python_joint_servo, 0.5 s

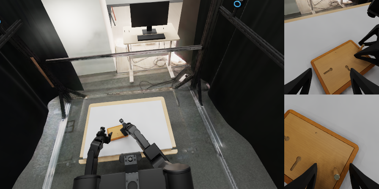R joints -26 -6 31 -70 -10 9 55, 508 80 45, 50 42 -76, 65 -76 0, 50. L joints 2 -17 -2 104 23 -16 -45, 452 202 122, 81 -34 -49, -39 -92 0, 58. Camera -113 -51 1202, 65 -4 -76, -11 -99 -3
right.servo_j([-0.460, -0.105, 0.544, -1.225, -0.166, 0.162, 0.963])
right.gripper.move(0.050)
left.servo_j([0.040, -0.303, -0.027, 1.817, 0.395, -0.280, -0.788])
left.gripper.move(0.058)

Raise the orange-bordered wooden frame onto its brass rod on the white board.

right.servo_j([-0.456, -0.106, 0.546, -1.230, -0.163, 0.151, 0.965])
right.gripper.move(0.006)
left.gripper.move(0.059)
